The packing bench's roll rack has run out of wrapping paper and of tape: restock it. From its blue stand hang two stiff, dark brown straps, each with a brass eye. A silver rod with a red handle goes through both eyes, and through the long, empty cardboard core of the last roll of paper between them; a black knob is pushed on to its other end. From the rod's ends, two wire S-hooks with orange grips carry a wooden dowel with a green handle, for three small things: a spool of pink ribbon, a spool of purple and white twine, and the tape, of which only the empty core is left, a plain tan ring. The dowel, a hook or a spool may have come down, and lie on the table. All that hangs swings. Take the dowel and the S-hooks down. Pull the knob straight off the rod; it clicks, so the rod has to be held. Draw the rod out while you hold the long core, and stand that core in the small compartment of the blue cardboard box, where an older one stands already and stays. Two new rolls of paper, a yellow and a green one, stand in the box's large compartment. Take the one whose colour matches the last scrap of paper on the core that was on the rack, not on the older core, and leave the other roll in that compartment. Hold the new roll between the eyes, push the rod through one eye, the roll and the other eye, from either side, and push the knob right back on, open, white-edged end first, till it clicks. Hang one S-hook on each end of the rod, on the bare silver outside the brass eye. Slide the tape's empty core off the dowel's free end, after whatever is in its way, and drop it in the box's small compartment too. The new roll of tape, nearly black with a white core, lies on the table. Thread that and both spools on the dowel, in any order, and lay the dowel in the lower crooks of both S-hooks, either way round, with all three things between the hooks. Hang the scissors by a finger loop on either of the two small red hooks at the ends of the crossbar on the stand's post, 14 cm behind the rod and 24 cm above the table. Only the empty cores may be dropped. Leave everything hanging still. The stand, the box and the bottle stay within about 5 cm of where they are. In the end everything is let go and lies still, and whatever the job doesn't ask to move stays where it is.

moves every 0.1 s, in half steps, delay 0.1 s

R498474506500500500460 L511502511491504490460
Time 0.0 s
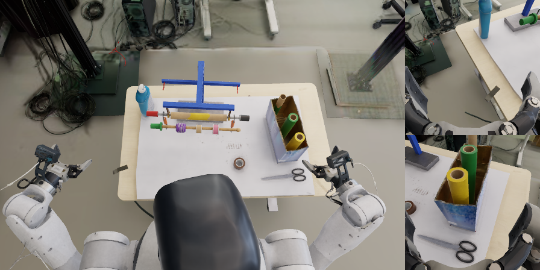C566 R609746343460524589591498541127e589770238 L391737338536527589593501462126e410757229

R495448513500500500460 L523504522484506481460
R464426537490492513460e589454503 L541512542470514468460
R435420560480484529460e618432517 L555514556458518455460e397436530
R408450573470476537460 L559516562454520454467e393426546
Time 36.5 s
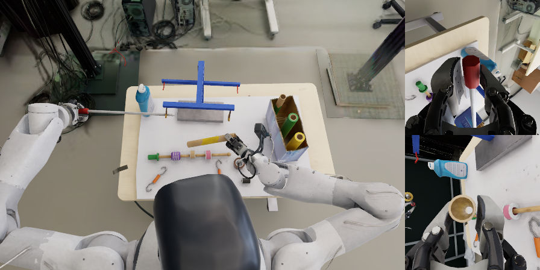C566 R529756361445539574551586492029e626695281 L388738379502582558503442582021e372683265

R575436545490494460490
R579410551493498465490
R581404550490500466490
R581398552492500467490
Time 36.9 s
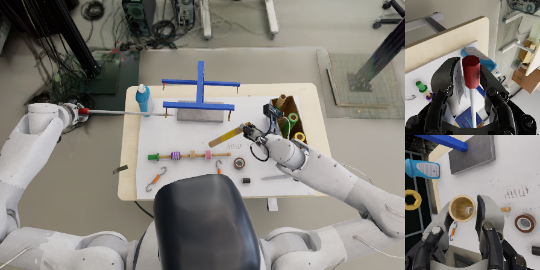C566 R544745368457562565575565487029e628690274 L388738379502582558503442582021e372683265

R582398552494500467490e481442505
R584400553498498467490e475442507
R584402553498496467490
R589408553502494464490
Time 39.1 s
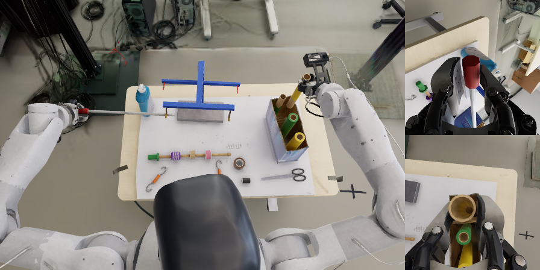C566 R596718398491566575599500512029e622675275 L388738379502582558503442582021e372683265

R498632495497536501490
R498632495497538501490
R498620495496524500490
R495606496496510500490
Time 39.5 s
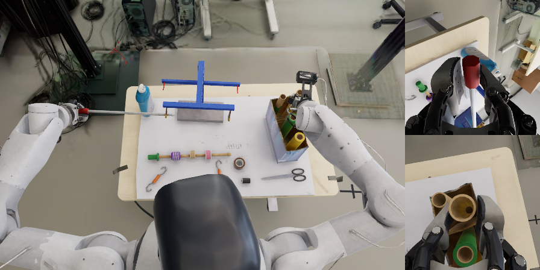C566 R598743398510566575599501486029e624684280 L388738379502582558503442582021e372683265

R497570497e501534518
R497546497e503528510
R498520499
R500508500
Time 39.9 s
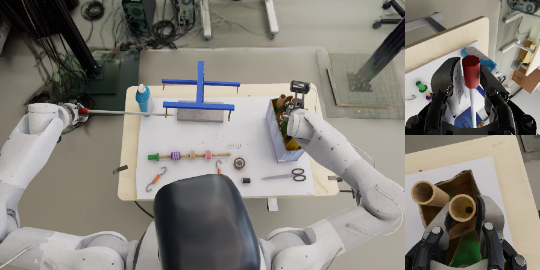C566 R597756397512567573598501483029e623689284 L388738379502582558503442582021e372683265

R502500501500500500514
R502500501500500500514
R500500500500500500511
R500502500
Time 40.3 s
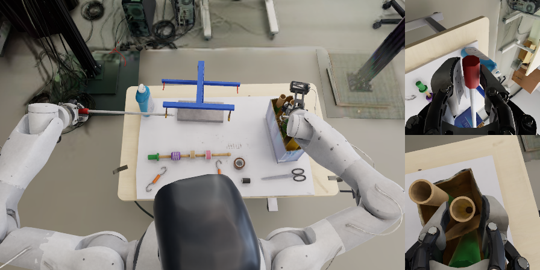C566 R597756397512567573598501483041e623690284 L388738379502582558503442582021e372683265

hold
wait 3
R500482500
R500464500
R499430502
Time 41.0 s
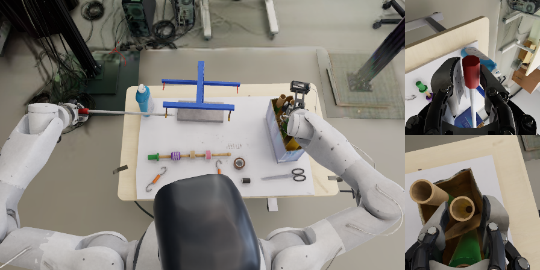C566 R597754397512567573598501483041e624688283 L388738379502582558503442582021e372683265

R500410500
R503434467487504495500
R505470433473508491500
R502498419474510490521e503482482
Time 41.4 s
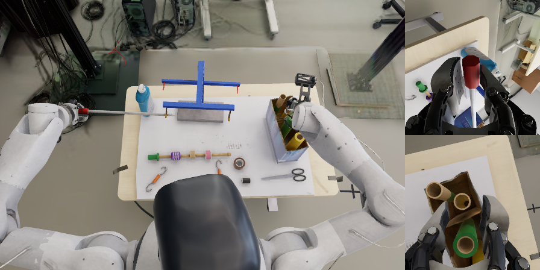C566 R598743392515573567598498480041e624684280 L388738379502582558503442582021e372683265

R504508420479512487521e506490481
R498506430492510488513
R497492447505508487500
R497490454512508492500
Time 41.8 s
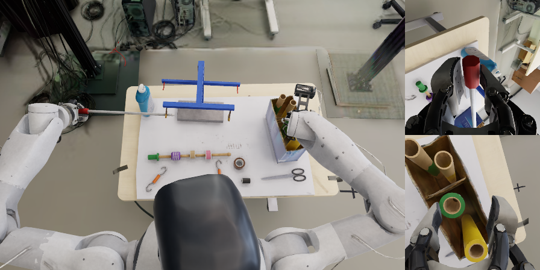C566 R599743377527577558595487472062e624680276 L388738379502582558503442582021e372683265

R497490458515508495500
R513486458513510494500
R511490457511508500500
R506496457510510506500
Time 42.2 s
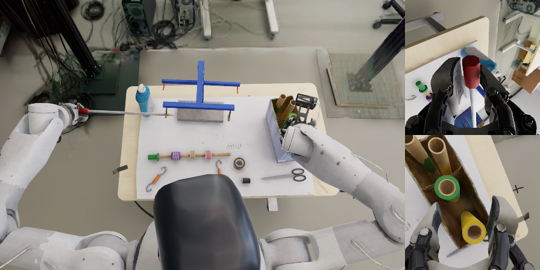C566 R598742369532571563593489465062e621669269 L388738379502582558503442582021e372683265

R505498455512510509500e502486453
R506498459510508508500
R503500465510506508500
R502502479504504506500
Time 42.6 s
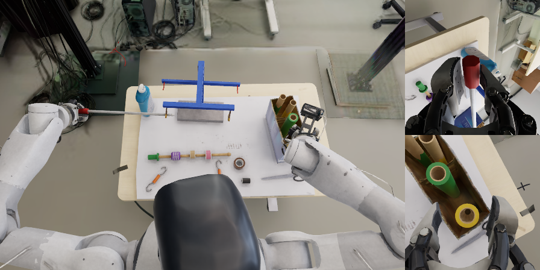C566 R599741360531567567591499458062e623668260 L388738379502582558503442582021e372683265

R499502491e496490494
Re494488500
hold
hold
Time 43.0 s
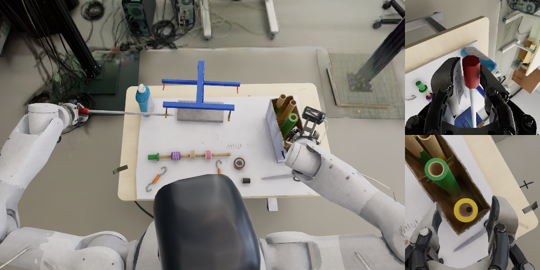C566 R599741359531568567591500458062e623669259 L388738379502582558503442582021e372683265

hold
R502520501
R500540500
R497562497
R497570497e496504537
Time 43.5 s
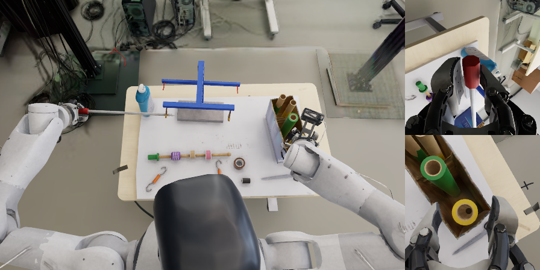C566 R600748360532567567591500457062e624671262 L388738379502582558503442582021e372683265

R497560497e486486535
R502544494
R501524496498500499460
R499510497500500500460e480472513
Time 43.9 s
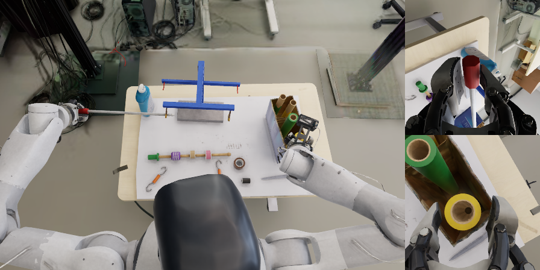C566 R599756359531567567591500458056e623671266 L388738379502582558503442582021e372683265

R499502502502500501460e480470511
R501502498499500497460
R501502498500500500460
R501502498500500500460
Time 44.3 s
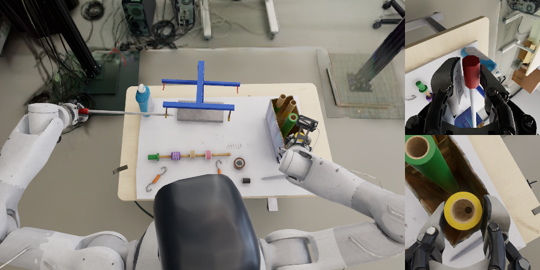C566 R599757359532567567591500458043e621668268 L388738379502582558503442582021e372683265

hold
hold
hold
R498478499
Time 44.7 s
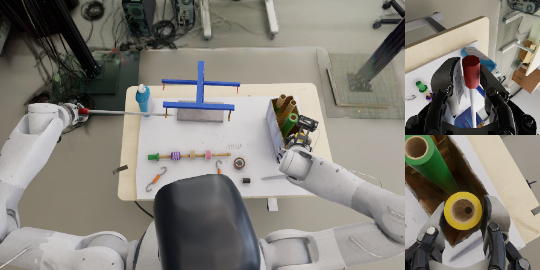C566 R599757359532567567591500458043e620667267 L388738379502582558503442582021e372683265

R498456499
R500410504e451422457
R502378505503498499490e430402438
R507358509506494496490
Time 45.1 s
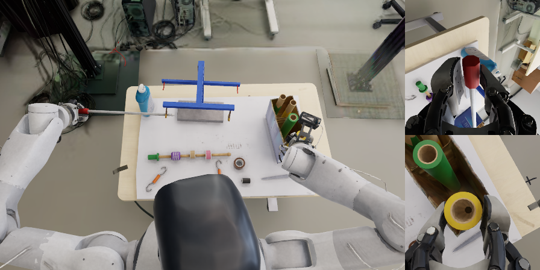C566 R598747358530570565591501458043e615659262 L388738379502582558503442582021e372683265

R509356510506492496490
R505354509505490498490e441454416
R505350509507490499490e446464425
R463402507511496515490
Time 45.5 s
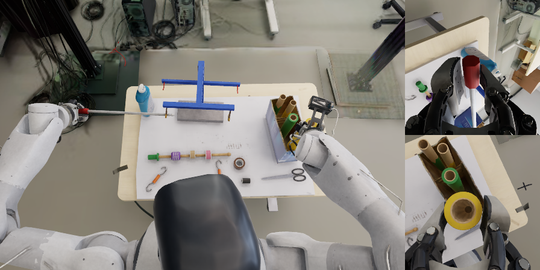C566 R598721358525570567594500465043e605648247 L388738379502582558503442582021e372683265

R415454503512500535490
R384510499508496544490
R379532501508494544490
R375552500505488541490
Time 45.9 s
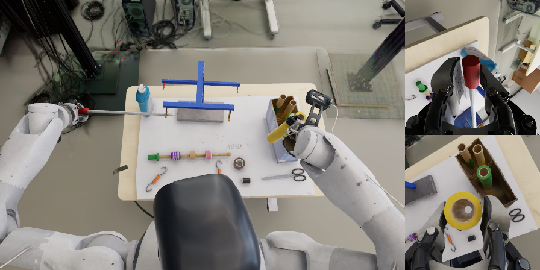C566 R581714359507569572590526466043e607650244 L388738379502582558503442582021e372683265

R374554501506482539490
R374558503505478536490
R376560502505474536490
R378560503506474539490
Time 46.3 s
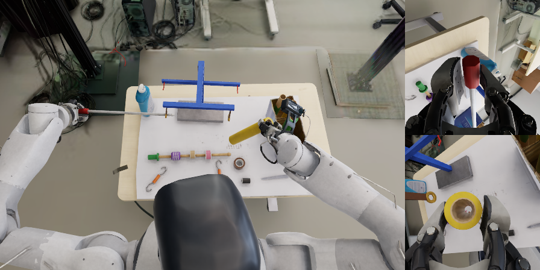C566 R551727360474562574581555482043e616660258 L388738379502582558503442582021e372683265

R382560504507478542490
R404552503510490549490e529578583
R425544498512498556490e531592573
R455530495510510560490
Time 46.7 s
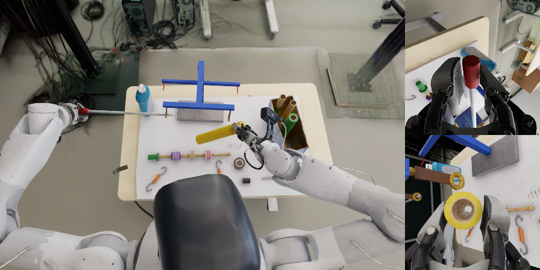C566 R533735361451544575562578495043e621670272 L388738379502582558503442582021e372683265

R479522494509518558490
R491514494508522555490
R496510494508524555490
R490506498507520548490e486564557
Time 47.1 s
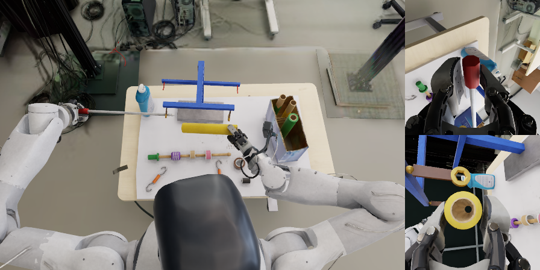C566 R528737361449514585523597498043e623686282 L388738379502582558503442582021e372683265

R483508500505516541490e475556561
R477498508504510523490
R470498510
R481490510
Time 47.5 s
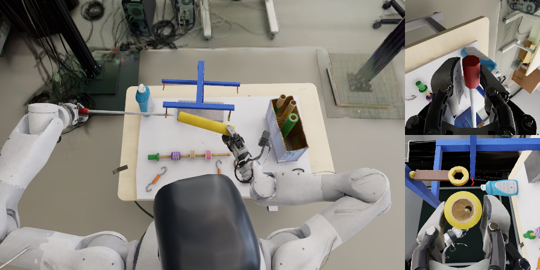C566 R525738362456501590501600499043e619694293 L388738379502582558503442582021e372683265

R494492504
R499494502
R501494503
R501494503
R501494503
R499496502
hold
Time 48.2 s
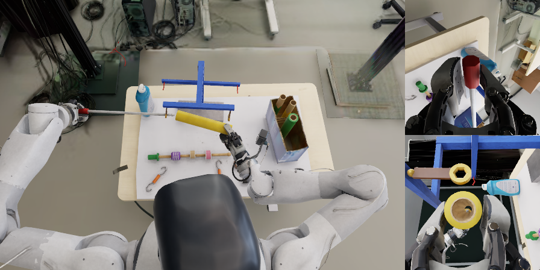C566 R524737362456500590500600500043e617694295 L388738379502582558503442582021e372683265

hold
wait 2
R492500499
R486500497
R479500498
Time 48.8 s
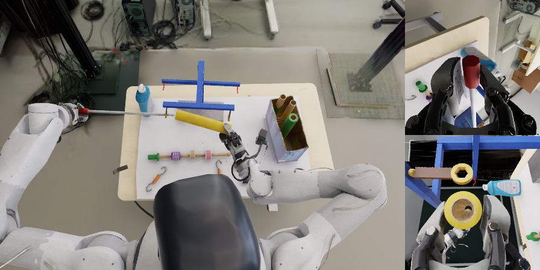C566 R523736363457500590500600500043e616694296 L388738379502582558503442582021e372683265

R474500500
R481500510500494500490
R488502519500488500490
R503500531500484500490
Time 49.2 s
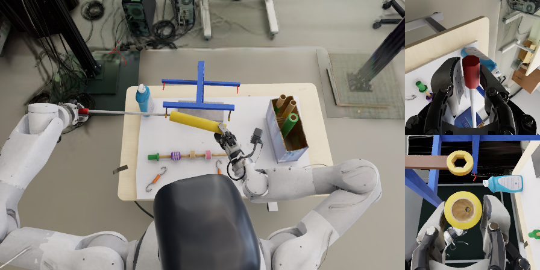C566 R518737363453500588500600500043e614693299 L388738379502582558503442582021e372683265

R507498537500482500490e524502473
R510496540502484501490
R510498540502482501490
R508498533501486498490
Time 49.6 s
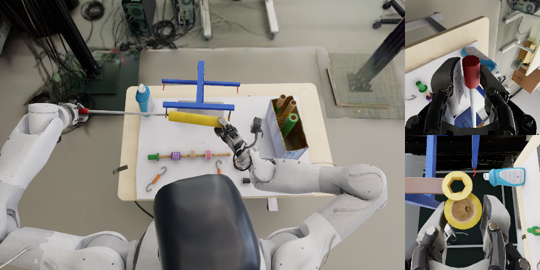C566 R517737369440500580500600500043e617693295 L388738379502582558503442582021e372683265

R510498528501492498490
R505498515
R506498507
hold
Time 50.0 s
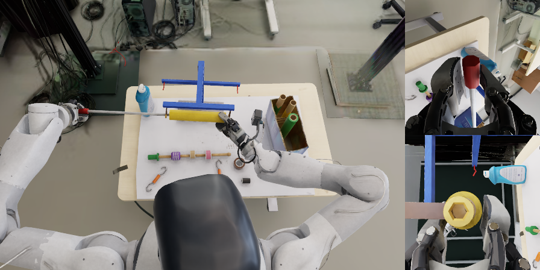C566 R518737374435500576501600500043e618693294 L388738379502582558503442582021e372683265

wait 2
L517500500
L534500501
L557498503498504499500
L569498504
